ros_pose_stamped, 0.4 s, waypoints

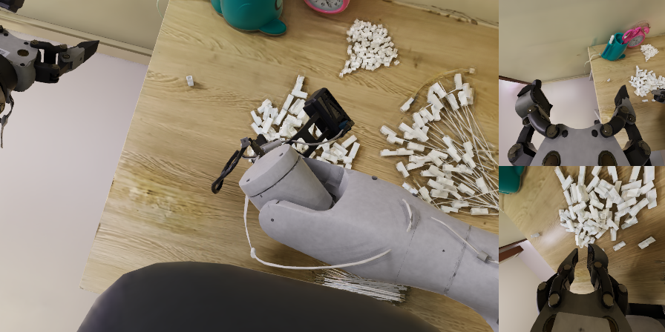R 382 24 74, 36 14 -92, -52 -79 -32, 16. L 435 336 273, 80 -10 -59, -14 -99 -2, 121. Camera 188 11 1041, 17 4 -98, 25 -97 0
right_pose: {position: {x: 0.3817, y: 0.0243, z: 0.0738}, orientation: {x: -0.934, y: 0.298, z: -0.155, w: 0.123}}
right_gripper: {position: 0.0164}
left_pose: {position: {x: 0.4354, y: 0.3358, z: 0.2726}, orientation: {x: 0.889, y: -0.068, z: 0.452, w: 0.021}}
left_gripper: {position: 0.1206}

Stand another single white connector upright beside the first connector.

right_pose: {position: {x: 0.3497, y: -0.0427, z: 0.0636}, orientation: {x: -0.880, y: 0.460, z: 0.009, w: 0.114}}
right_gripper: {position: 0.0167}
left_pose: {position: {x: 0.4354, y: 0.3358, z: 0.2726}, orientation: {x: 0.889, y: -0.069, z: 0.452, w: 0.021}}
